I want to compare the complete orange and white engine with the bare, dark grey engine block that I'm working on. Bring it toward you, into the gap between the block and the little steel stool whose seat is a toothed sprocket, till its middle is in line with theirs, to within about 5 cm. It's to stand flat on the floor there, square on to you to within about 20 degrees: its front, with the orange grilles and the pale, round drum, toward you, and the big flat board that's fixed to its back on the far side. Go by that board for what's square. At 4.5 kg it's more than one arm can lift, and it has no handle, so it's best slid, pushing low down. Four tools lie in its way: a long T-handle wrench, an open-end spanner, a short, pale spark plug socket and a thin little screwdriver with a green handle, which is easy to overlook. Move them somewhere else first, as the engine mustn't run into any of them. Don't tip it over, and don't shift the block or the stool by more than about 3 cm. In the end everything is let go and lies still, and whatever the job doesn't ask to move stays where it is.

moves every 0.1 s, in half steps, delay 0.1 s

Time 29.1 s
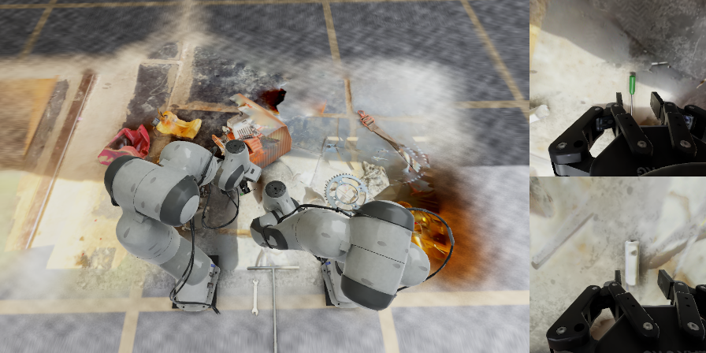C563 R506798344500600499427499432052e555650279 L473796385500600500461500592041e435646315

R500498506 L506514503
L503508503
L501504501
hold
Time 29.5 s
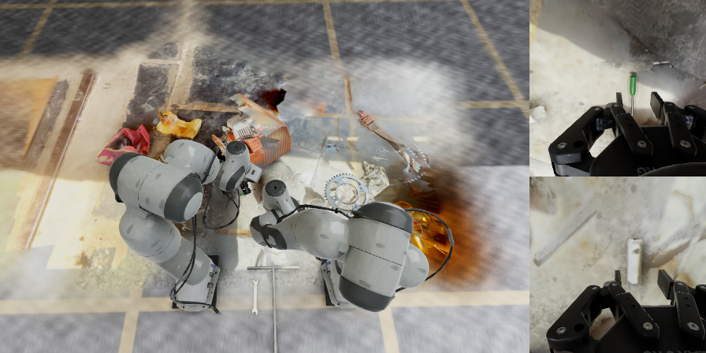C563 R507798345500600500428500431052e554650279 L473798385500600500461500592041e437647317

hold
R500518500 L501518501
R500536500500496500500 L501536501500498500500
R499530501 L501532501
R499524504 L504526504
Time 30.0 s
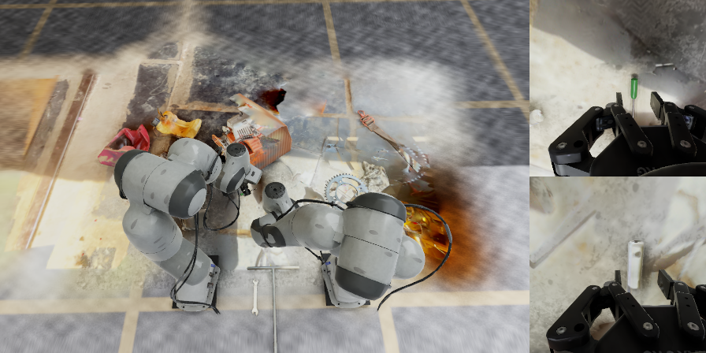C563 R507802345500600500429500430052e552649284 L473803385500600500461500592041e439648320

R499524501 L503518503
R497526500 L503526500
R499520501 L501524501
R497512500500498500500 L503512503
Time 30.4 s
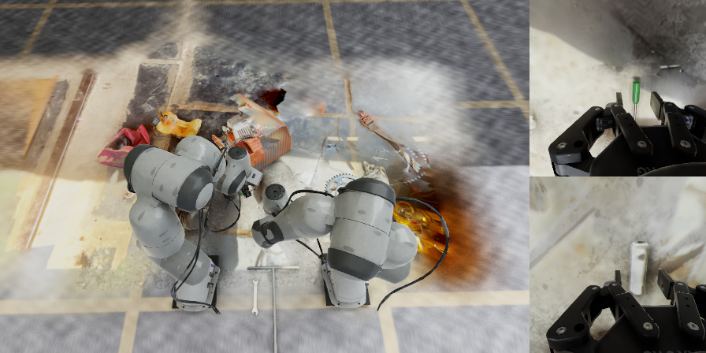C563 R507806345500600500429500430052e549649292 L473807385500600500460500592041e442650325

R499512499 L500508503
R500512500 L501512501
R501516501e472514485 L501518501
R499516501e471514484 L501518501499498499500
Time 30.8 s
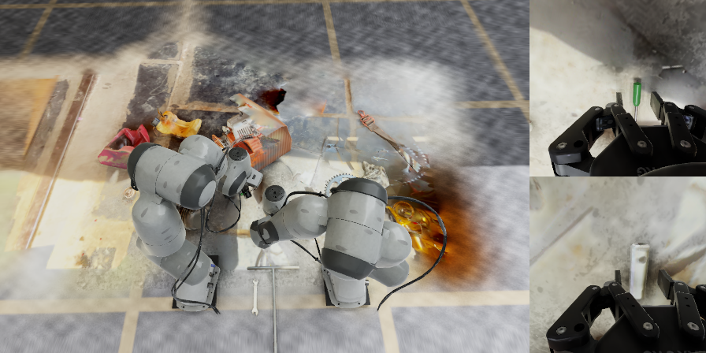C563 R506809345500600500429500429052e545651293 L473809385500600500460500592041e443651327

R499514501 L500512503
R499506501 L500504503
hold
hold
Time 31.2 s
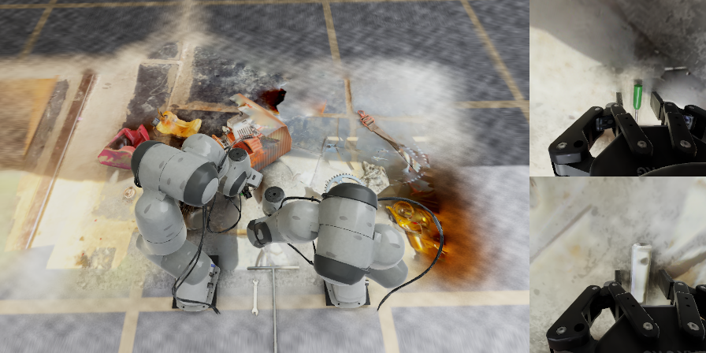C563 R506811345500600500429500429052e541653291 L473811385500600500460500591041e444652329

hold
hold
R500500497500498500460 L500500500500500500460
R501500499500498500460 L500500500500500500460
R501500499500500500460 L500500500500500500461
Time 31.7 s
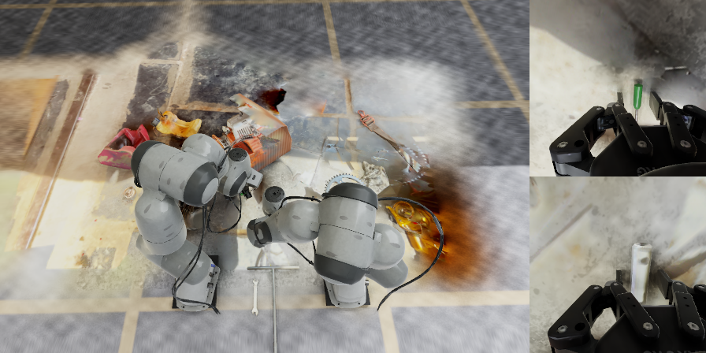C563 R506811345500600500430500429044e542653291 L473811385500600500460500591034e444652329

R500498500500500500461 L500500500500500500471
R500498500500500500470 L500500500500500500480
R500500500500500500476 L500500500500500500488
R500500500500500500476 L500500500500500500489
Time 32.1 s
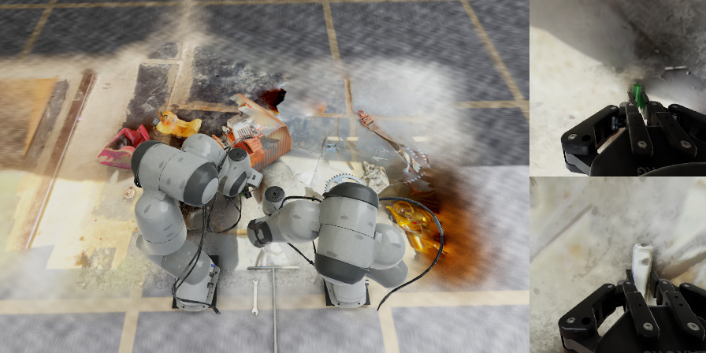C563 R506811345500600500430500429024e542653291 L474811385500600500460500591011e444652329

R499500501500500500476 L500500500500500500489
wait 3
R500490500 L500478500
R501478501 L500458500
R501460501 L497420494
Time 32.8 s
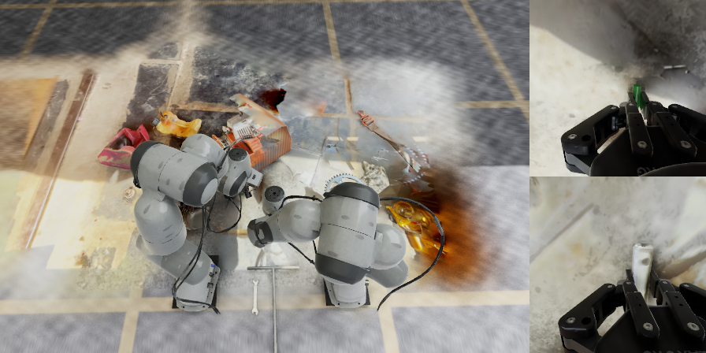C563 R506809345500600500430500429024e543652291 L474809386501600500460500592011e443651326

R504450504 L493400490
R508452514 L492404486
R511454523e521500441 L493420484
R512458530500496500490e508506436 L493434484
